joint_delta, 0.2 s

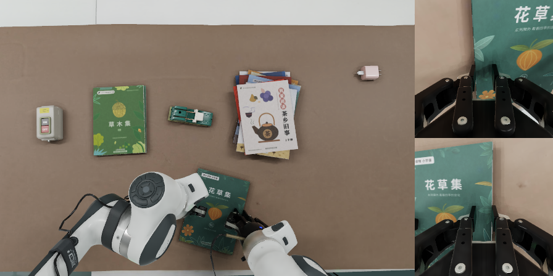R joints 17 -12 29 -161 -9 170 75, 312 -88 30, 30 16 -94, -27 -93 -24, 26. L joints -27 3 -17 -136 -23 133 -7, 328 63 29, -25 -18 -95, -26 -93 24, 26. Camera 455 11 861, 11 0 -99, -1 -100 0

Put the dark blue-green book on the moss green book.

R630425406491606512411500 L504457499516398454568501
